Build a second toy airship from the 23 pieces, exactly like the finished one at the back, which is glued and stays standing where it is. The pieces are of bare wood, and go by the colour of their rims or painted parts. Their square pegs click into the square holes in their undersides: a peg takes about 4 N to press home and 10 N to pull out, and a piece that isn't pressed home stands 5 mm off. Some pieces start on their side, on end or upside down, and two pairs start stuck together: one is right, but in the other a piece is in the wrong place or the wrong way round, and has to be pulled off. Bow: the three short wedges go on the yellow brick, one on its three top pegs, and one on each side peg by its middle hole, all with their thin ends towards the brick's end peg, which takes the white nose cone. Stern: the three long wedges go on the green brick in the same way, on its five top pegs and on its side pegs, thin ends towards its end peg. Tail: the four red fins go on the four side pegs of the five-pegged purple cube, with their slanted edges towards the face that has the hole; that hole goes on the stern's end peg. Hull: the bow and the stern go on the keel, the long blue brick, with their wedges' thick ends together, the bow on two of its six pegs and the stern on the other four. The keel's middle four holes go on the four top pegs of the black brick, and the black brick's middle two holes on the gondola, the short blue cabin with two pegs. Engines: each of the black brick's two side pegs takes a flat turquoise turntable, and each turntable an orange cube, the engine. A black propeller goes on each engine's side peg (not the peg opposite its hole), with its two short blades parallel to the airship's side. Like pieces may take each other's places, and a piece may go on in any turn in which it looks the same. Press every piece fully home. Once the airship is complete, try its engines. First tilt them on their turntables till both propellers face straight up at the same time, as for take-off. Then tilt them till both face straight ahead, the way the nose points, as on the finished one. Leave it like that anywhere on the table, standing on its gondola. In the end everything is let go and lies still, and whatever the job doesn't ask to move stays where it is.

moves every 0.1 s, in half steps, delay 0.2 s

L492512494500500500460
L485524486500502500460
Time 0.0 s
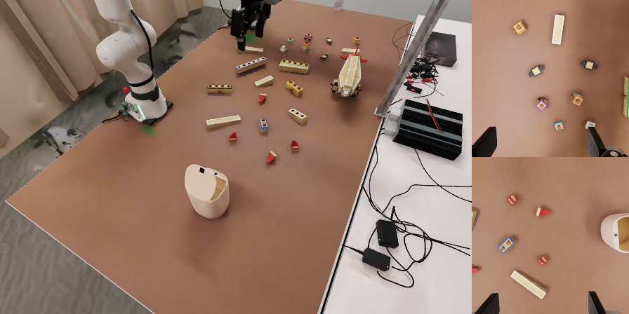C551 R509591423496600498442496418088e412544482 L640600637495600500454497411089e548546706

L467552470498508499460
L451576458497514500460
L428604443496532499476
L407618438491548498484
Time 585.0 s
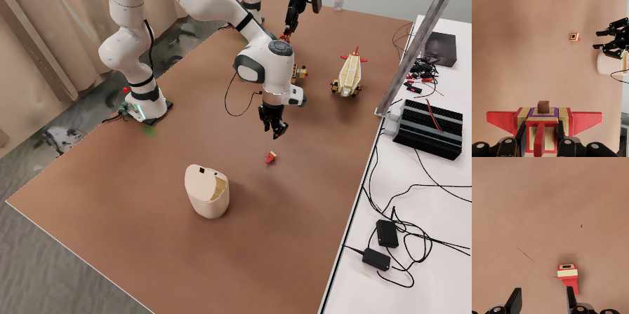C551 R531683422502600502558501418049e438558472 L553641531465566434467425442031e554558681

R510542470496492502500
R509524474497494500500
R505510476
R504504478
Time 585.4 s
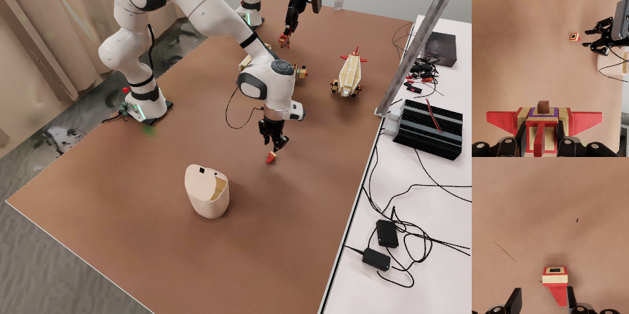C551 R531694418500600500562500421049e444564469 L553641531465566434467425442031e554558681

R504502478
R503502480
R503502480
R502504481
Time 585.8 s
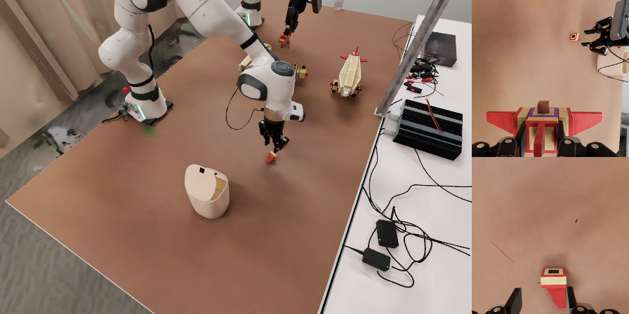C551 R532695418501600500562499421049e445565468 L553641531465566434467425442031e554558681

R501506486
R502506491
R501504498
hold
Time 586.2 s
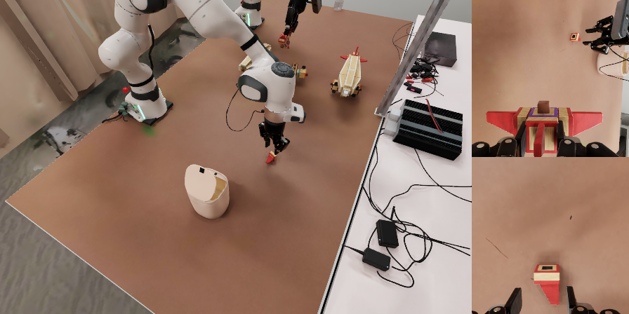C551 R532695415501600499563499422049e445565467 L553641531465566434467425442031e554558681

R499498504
R499496504
R499496504
R498496503
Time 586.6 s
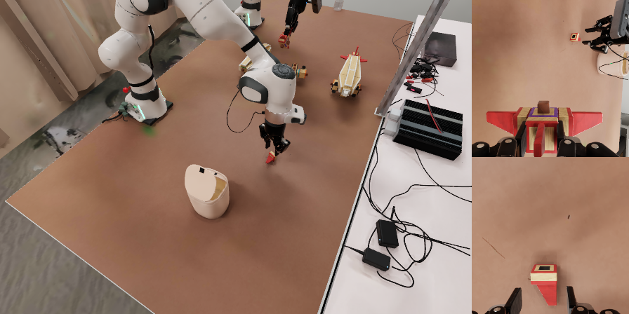C551 R532696415500600499563499422049e446566467 L553641531465566434467425442031e554558681

R496496505
R496498505
R496498505
R498496503
R498496503
R499506502
R499516502500502497500
R499526502
R499536502
R499550502
R500560500
R503562500
R503560500
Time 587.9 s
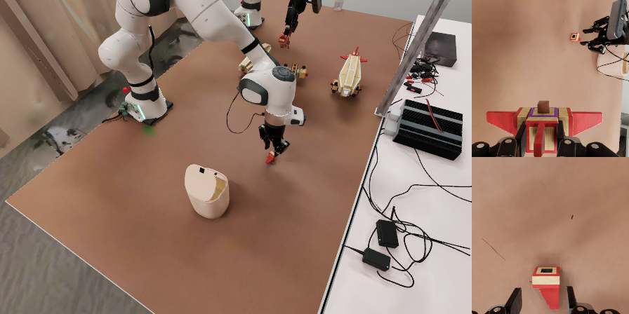C551 R532699415500600499563500423049e447567467 L553641531465566434467425442031e554558681

R504550498
R505540496
R505526496
R508516496
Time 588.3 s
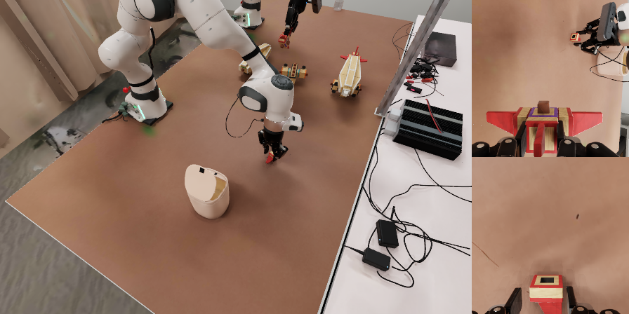C551 R531706416499600499564500423049e449570466 L553641531465566434467425442031e554558681

R508512496
R508510496
R508510496
R508510496
R505510496
